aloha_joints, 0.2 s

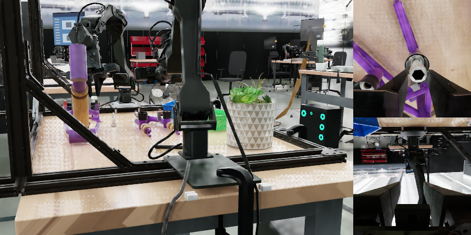R joints -9 105 53 40 -13 -1, 40 55 176, -8 97 -23, -100 -8 3, 32. L joints -27 109 89 -53 -10 -173, -172 65 129, 2 -31 -95, 84 -51 18, 20. Camera -283 -1223 269, 30 94 -17, 95 -30 0
[-0.463, 1.907, 1.545, -0.924, -0.174, -3.017, 0.25, -0.153, 1.827, 0.930, 0.701, -0.225, -0.009, 0.40]

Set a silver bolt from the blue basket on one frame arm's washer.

[-0.456, 1.919, 1.541, -0.908, -0.165, -3.022, 0.00, -0.153, 1.827, 0.930, 0.701, -0.225, -0.009, 0.40]
